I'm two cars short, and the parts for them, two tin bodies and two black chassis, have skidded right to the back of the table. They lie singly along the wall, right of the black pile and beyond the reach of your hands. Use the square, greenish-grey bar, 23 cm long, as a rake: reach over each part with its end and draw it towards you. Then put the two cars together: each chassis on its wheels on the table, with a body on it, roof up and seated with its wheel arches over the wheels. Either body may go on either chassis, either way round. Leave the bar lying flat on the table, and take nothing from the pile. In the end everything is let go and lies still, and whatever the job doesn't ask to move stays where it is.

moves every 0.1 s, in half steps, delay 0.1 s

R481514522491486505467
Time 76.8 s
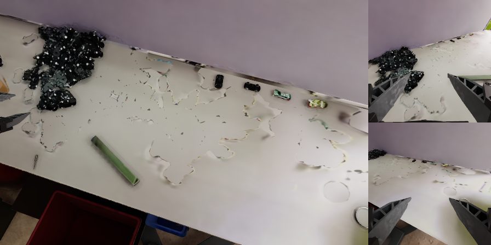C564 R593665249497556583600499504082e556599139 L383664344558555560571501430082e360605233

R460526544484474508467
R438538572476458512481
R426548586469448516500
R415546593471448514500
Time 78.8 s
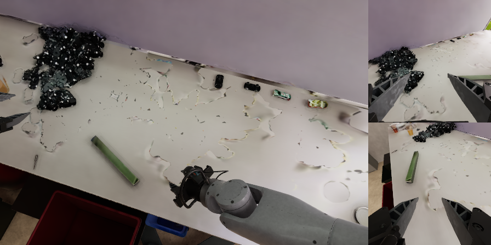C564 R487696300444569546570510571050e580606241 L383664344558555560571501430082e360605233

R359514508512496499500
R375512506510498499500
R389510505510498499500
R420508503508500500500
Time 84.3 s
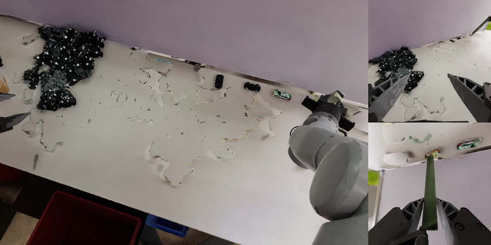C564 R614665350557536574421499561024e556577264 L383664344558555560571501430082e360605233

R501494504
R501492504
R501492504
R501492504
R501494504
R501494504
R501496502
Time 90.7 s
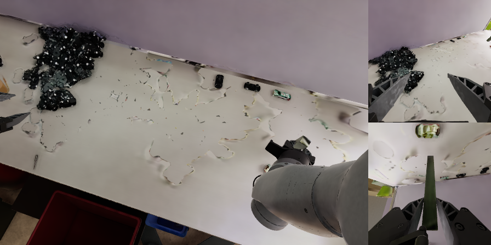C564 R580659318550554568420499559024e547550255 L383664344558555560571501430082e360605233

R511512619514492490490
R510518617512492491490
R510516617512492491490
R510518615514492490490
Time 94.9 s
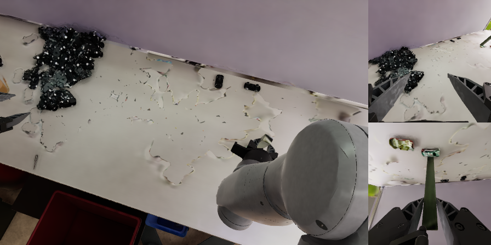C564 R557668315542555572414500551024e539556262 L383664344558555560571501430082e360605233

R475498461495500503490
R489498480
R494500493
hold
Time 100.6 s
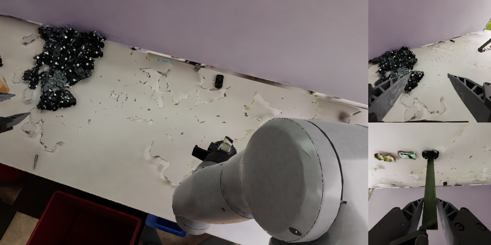C564 R531668316536558573410500544024e530555263 L383664344558555560571501430082e360605233

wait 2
R510476520
R519454539
R514448583508498498490
R503458613514496496490
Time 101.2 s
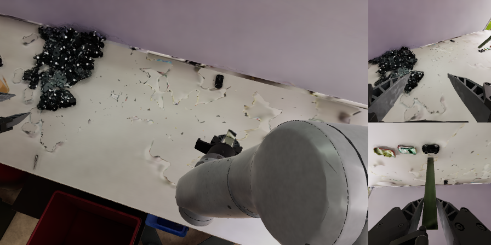C564 R533664321535559573410501543024e531553262 L383664344558555560571501430082e360605233

R491482631517492495490
R482508635515490494490
R479522632514492492490
R480522634515490494490
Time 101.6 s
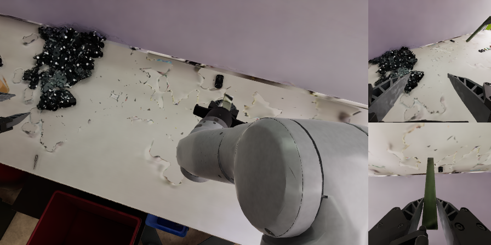C564 R532660348534549580408500539024e528559265 L383664344558555560571501430082e360605233

R481524617513490494490e494588533
R485520601513494494490e500586525
R489520569508498498490
R492514550504498499490
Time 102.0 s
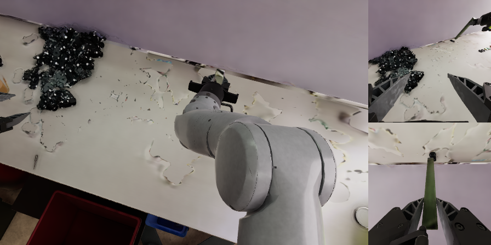C564 R529663371531540586406500534024e526575271 L383664344558555560571501430082e360605233

R497508526
R496504507
R496504501
hold
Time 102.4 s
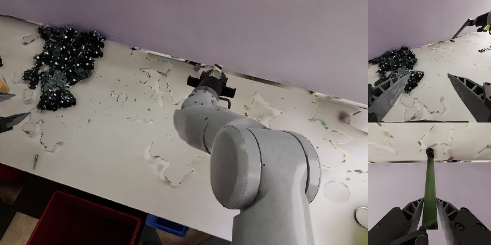C564 R528665376531539587406500533024e525580273 L383664344558555560571501430082e360605233

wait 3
R509502525
R517502549
R522502558
R521506555
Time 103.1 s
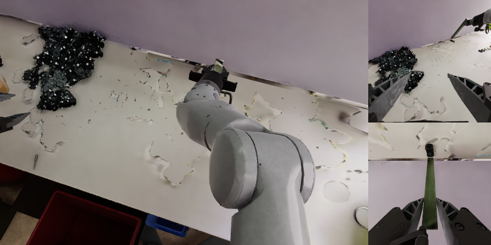C564 R530665382530539587405500533024e525585273 L383664344558555560571501430082e360605233

R513520534e508558500
R507530517e508554498
R507540502
R504534499
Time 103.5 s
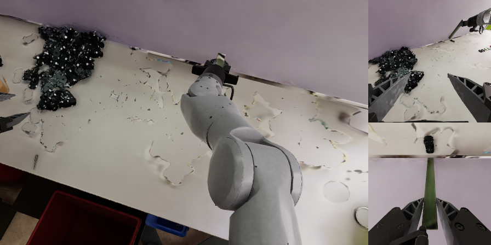C564 R532669389530538587406500533024e526594273 L383664344558555560571501430082e360605233

R493520481
R486508462
R482498449
R483496443496500501490
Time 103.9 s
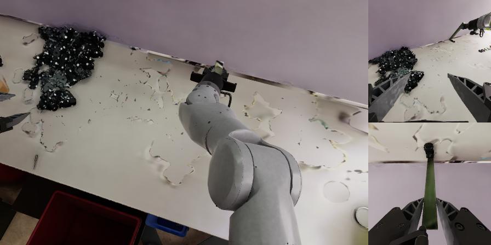C564 R530672384530538587405500533024e526594273 L383664344558555560571501430082e360605233

R482494439492498502490e524446498
R482494439492500502490e526450495
R484494438495502503490
R480494439495500503490
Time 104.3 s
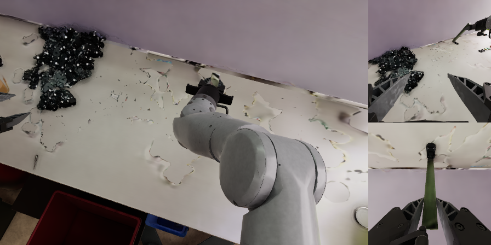C564 R526671371530542586405500532024e529584273 L383664344558555560571501430082e360605233

R480492439495500503490
R482492439494500502490
R482494449
R485494459496500501490
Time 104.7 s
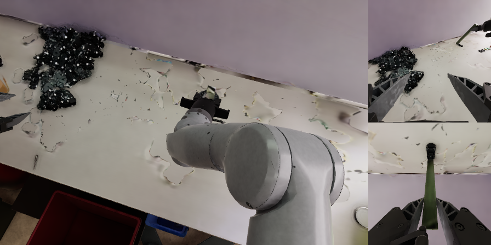C564 R522671359529545584405500532024e530576271 L383664344558555560571501430082e360605233

R492496477e512490497
R498496492e512498499
R503500497
R499502496
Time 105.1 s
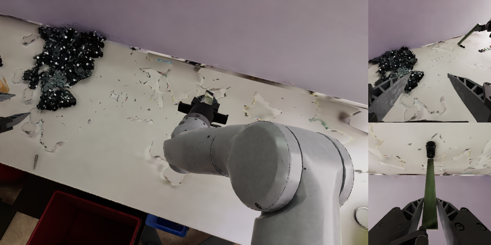C564 R521670355529546584405500532024e531574271 L383664344558555560571501430082e360605233

hold
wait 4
R498498492493500504490
R494496485483500507490
R490492470487500506490
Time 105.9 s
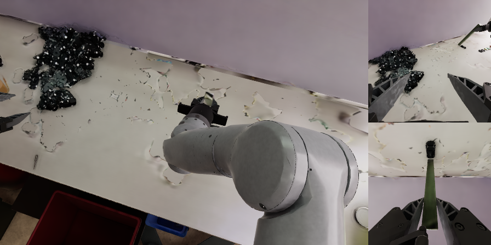C564 R520670353528552581405500532024e532572270 L383664344558555560571501430082e360605233

R484494455493500504490
R482494447492500502490
R482494447492500502490
R480494447492498502490
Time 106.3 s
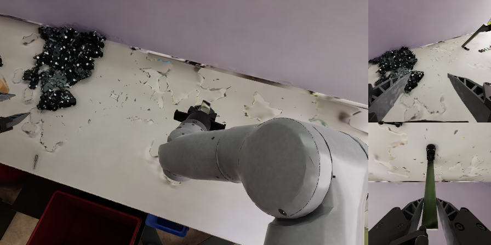C564 R517670344527557578406500533024e534568269 L383664344558555560571501430082e360605233

R480494447492498502490
R482494447494500502490
R482494447494500502490
R482494455494498502490
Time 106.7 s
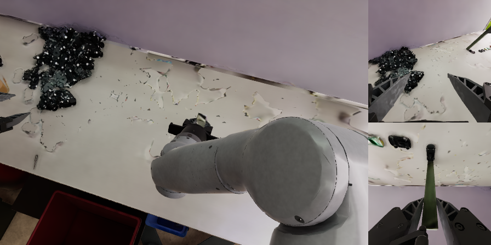C564 R513669331526562574405500533024e534563267 L383664344558555560571501430082e360605233

R486494462494500502490
R495496481
R497496497e508502500
Re508504500
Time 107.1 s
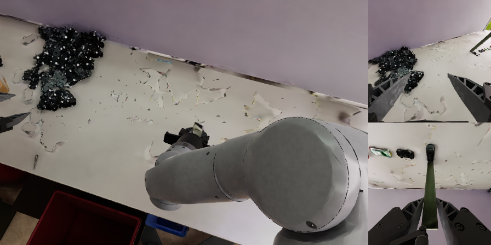C564 R511668327526564573406501533024e534561266 L383664344558555560571501430082e360605233

hold
hold
hold
R506478521
R513456542
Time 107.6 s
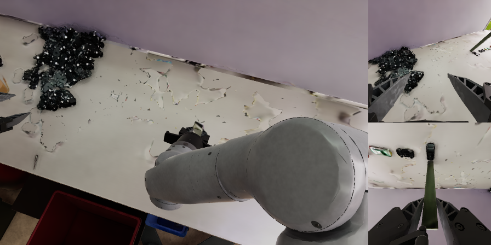C564 R511668327525564572405501532024e536561265 L383664344558555560571501430082e360605233

R517438533495512522490
R513440503484524541490
R512462476477534554490
R511484462477536560490
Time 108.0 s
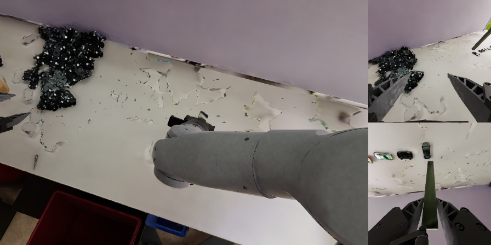C564 R513659328517578560413483547024e551558258 L383664344558555560571501430082e360605233

R512508453473536561490
R516520452471536562490
R517530454471538562490
R519536456471538562490
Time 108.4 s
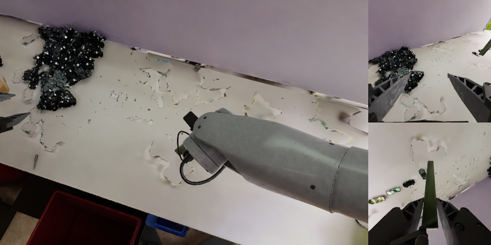C564 R514662317491591540441463572024e571566247 L383664344558555560571501430082e360605233

R516546450471538562490
R513554447470538560490
R509566442470538560490
R509574442470538560490
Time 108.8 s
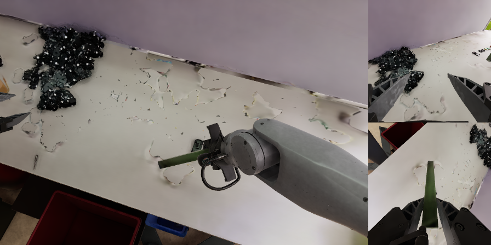C564 R515672306459587526479463591024e584580236 L383664344558555560571501430082e360605233

R510586437468538560490
R513596439466538561490
R510600437467536556490
R504600437469534554490
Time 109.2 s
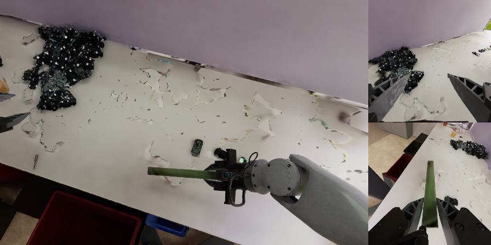C564 R515687296432570524513480597024e589594228 L383664344558555560571501430082e360605233

R497592449475524540490
R498588461483514523490
R493560481492506510490
R495544491
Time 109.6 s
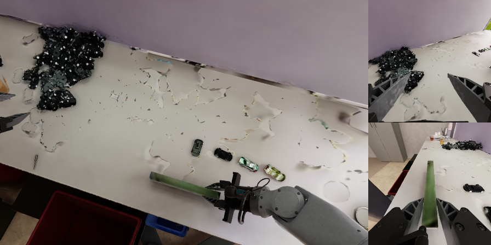C564 R515705287420555526531500595024e587607228 L383664344558555560571501430082e360605233

R496524499
R498518499
R498508501501500502521
R498502501501500502521
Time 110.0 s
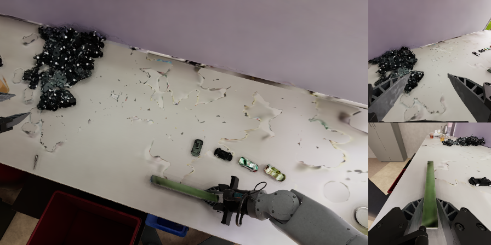C564 R515708287420554526531500595027e586610229 L383664344558555560571501430082e360605233

R498500501500500500517
hold
hold
hold
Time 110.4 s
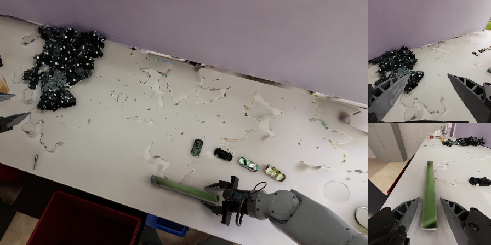C564 R515708287420554526531500595044e586609228 L383664344558555560571501430082e360605233

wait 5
R514476496
R527454493
R558456518494506487500
R581468539489510474500
R593478562486514464500
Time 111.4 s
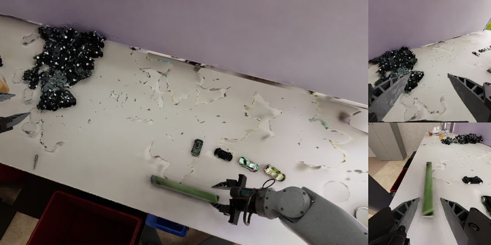C564 R522702288424561525533502594044e588604226 L383664344558555560571501430082e360605233

R600492573484516457500
R599494575484514457500
R594494574485514459500
R581496565486512464500
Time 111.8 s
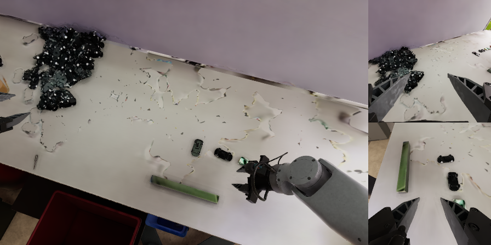C564 R543702301450583522544503590044e588597230 L383664344558555560571501430082e360605233

R567496557488510470500
R548498541492506477500
R533498531494504485500
R518500514496502493500
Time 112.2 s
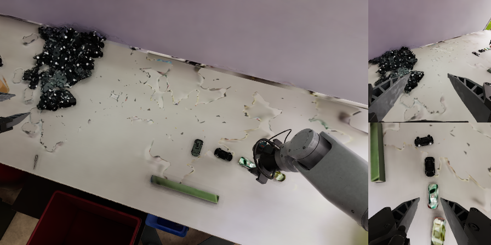C564 R556702311470594517550501586044e584594238 L383664344558555560571501430082e360605233

R506498507
hold
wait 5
R494518500
R487536499
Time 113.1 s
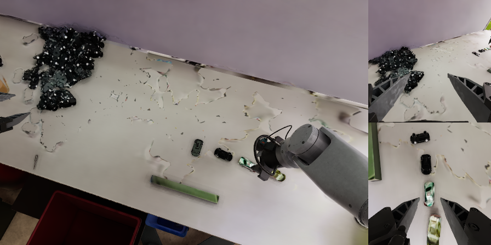C564 R557702312470594517551500586044e583594240 L383664344558555560571501430082e360605233

R486540495
R491532498
R494522502
R494518502
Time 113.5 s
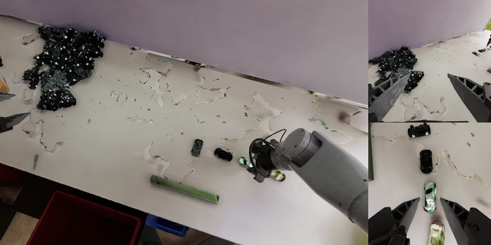C564 R555708312471594517551500586044e581597242 L383664344558555560571501430082e360605233

R496512501500500500475
R498506499500500500475
R498502499500500500487
R498502499500500500492
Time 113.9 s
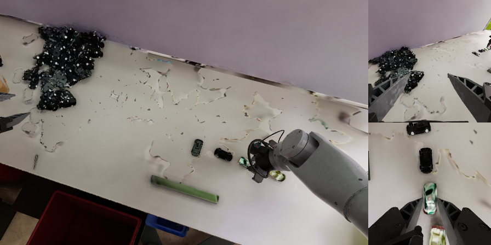C564 R555710312471594517550500586028e581598243 L383664344558555560571501430082e360605233

R498502499500500500492
R498502499500500500492
R496474499
R491444498
R485454506502496499490
R477482506502492499490
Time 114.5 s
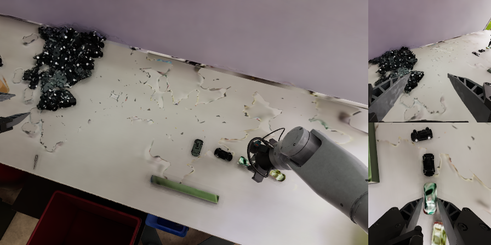C564 R553704312471594516550501586028e582596241 L383664344558555560571501430082e360605233

R482498501500494500490
R492498502
hold
hold
